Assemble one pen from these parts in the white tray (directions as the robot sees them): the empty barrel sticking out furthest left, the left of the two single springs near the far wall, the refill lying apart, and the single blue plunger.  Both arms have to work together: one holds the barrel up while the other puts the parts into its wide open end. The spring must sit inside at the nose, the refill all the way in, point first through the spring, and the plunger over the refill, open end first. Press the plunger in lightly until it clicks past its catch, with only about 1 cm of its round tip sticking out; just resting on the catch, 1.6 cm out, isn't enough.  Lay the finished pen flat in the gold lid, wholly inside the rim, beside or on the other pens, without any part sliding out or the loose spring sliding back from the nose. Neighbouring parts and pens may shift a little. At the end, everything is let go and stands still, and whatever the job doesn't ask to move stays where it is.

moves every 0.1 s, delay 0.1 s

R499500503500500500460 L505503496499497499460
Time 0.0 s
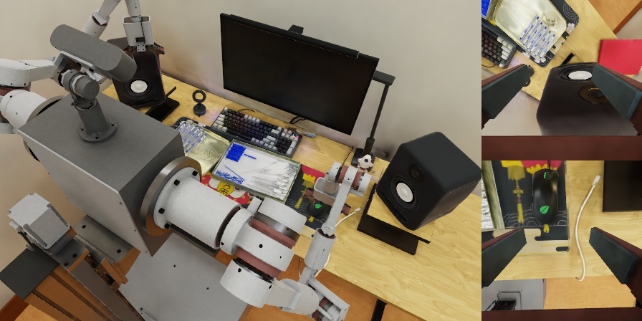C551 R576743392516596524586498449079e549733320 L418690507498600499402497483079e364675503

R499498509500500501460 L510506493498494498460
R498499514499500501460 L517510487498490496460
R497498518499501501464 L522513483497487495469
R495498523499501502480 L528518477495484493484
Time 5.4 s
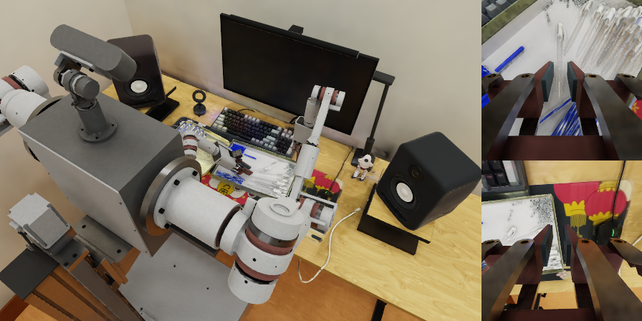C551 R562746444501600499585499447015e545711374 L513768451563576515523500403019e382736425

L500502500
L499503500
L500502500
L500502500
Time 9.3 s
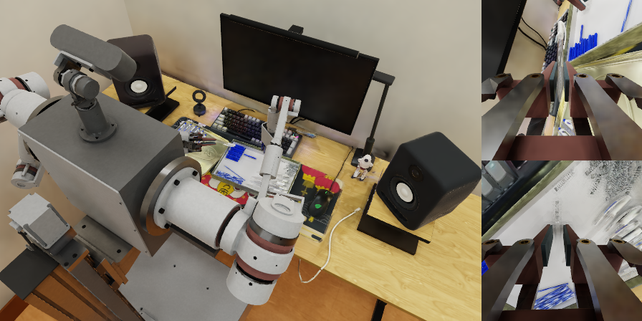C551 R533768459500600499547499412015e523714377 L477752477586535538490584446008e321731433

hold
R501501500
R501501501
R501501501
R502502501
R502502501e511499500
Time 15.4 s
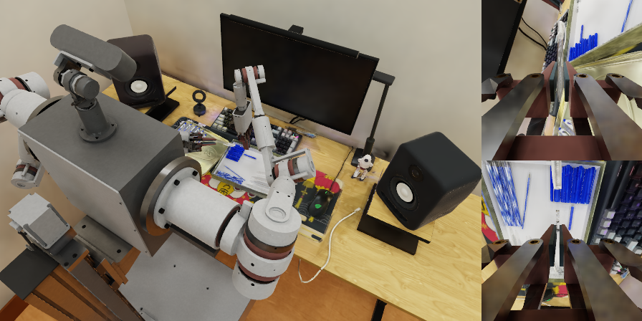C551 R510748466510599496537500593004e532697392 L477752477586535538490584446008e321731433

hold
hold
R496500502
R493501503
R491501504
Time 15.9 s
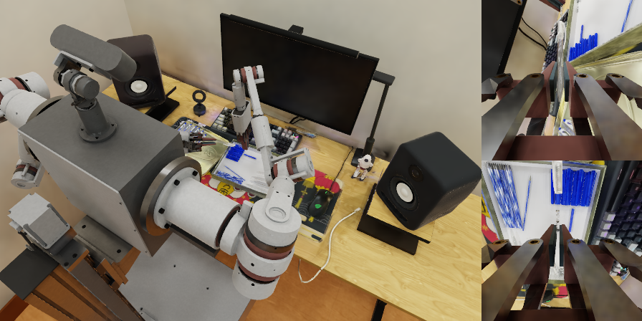C551 R509749466510599496537501593004e531696393 L477752477586535538490584446008e321731433

R491501504
R495500502
hold
hold
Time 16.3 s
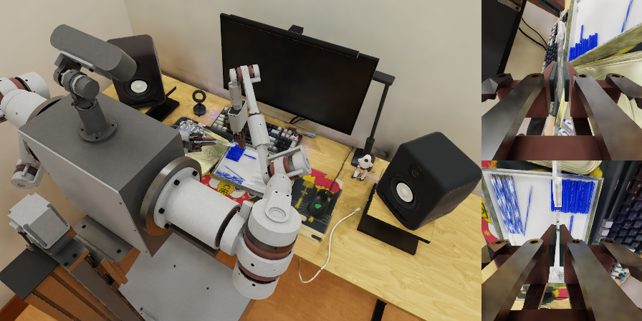C551 R506749467510599496537501593004e529695394 L477752477586535538490584446008e321731433

hold
R500499501
R500498501
R500499501
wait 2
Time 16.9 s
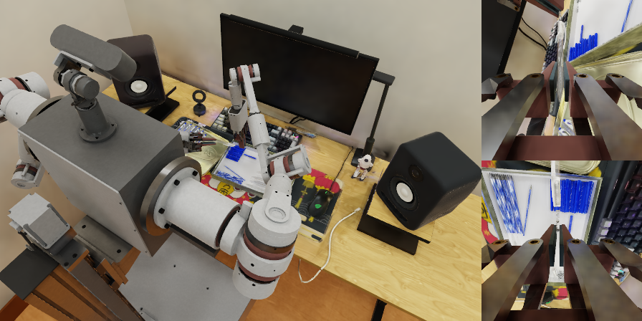C551 R507749467510599495537501593004e529695394 L477752477586535538490584446008e321731433

hold
R498496500
R497492501
R498494501
R499498500
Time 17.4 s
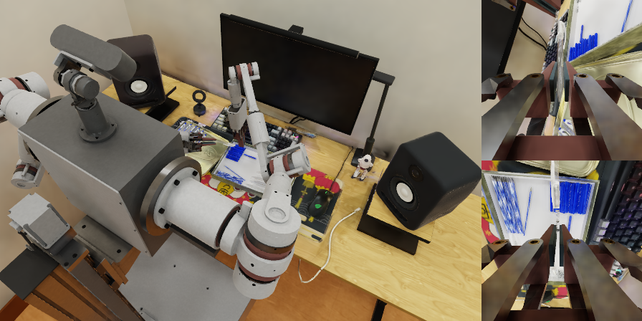C551 R506747468510599496537500593004e529694394 L477752477586535538490584446008e321731433

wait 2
R502502499
R503503499
R501504499
R500506499
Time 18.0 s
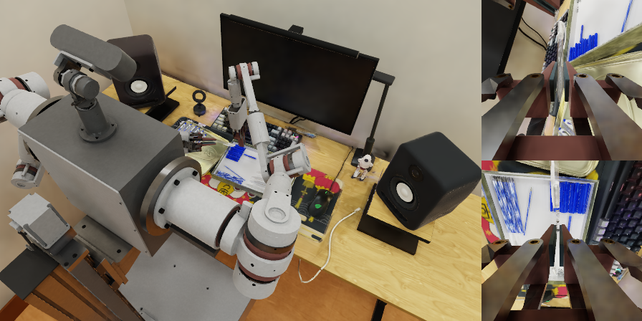C551 R506747468510599496537500593004e529694394 L477752477586535538490584446008e321731433

R500504499
hold
hold
hold
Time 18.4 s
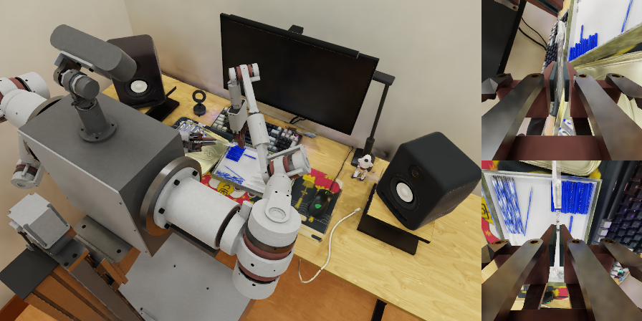C551 R506748467510599496537500593004e529695394 L477752477586535538490584446008e321731433

R500502500
R500504500
R501502500
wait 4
R499500500
R498501501
R498501501
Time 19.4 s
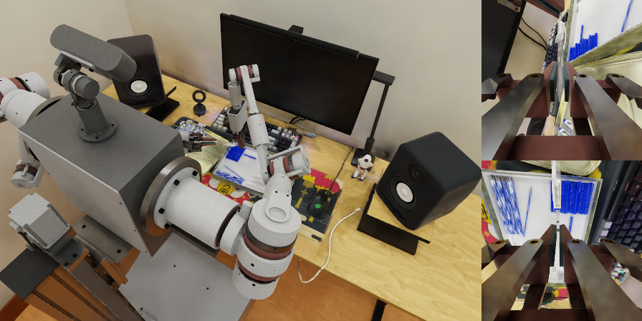C551 R506749468510599496537500593004e529695394 L477752477586535538490584446008e321731433

R499500500
R498500501
R497500501
R497500501
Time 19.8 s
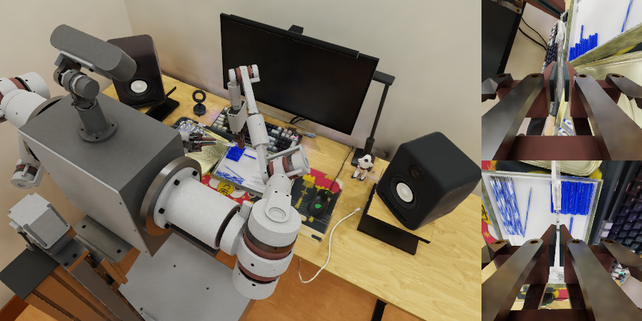C551 R506749468510599496537500593004e528695394 L477752477586535538490584447008e321731433

R498500501e493502499
R498500500e492503499
R496500500
R497501501
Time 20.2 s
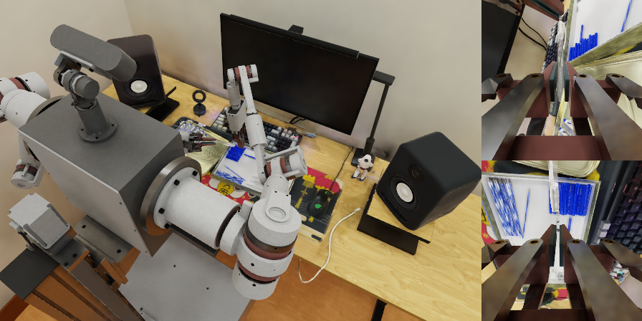C551 R505749468511599496537499593004e526696394 L477752477586535538489584447008e321731433

R497500501
R498500501
R497500501
R497500500
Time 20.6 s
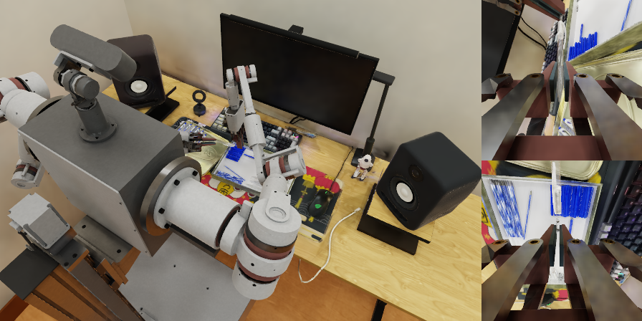C551 R504750468510599496537500593004e525696394 L477753477586535538489584447008e321731433

hold
R498500501
R498500501
R497500501
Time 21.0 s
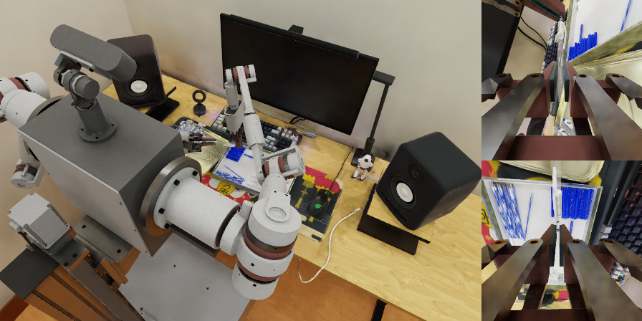C551 R503750468510599496537500593004e525696394 L477753477586535538489584446008e321731433

R498501501
R498501501
R497500501
R497500501e493501500
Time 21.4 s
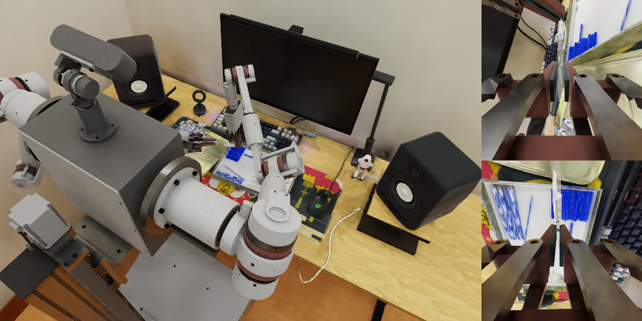C551 R503750469510599496537500593004e524695394 L477753477586535538489584446008e321731433

R498500501e493502499
R498500500
hold
hold
